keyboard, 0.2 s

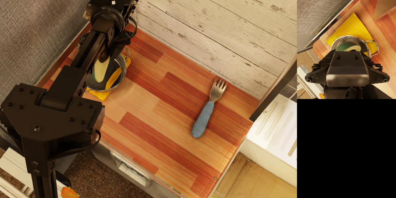R -89 690 341, -30 95 -11, 90 32 28, 35. Camera 768, 0 94 34, 100 0 0

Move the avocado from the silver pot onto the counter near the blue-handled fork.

> d1 r1 w1 x7
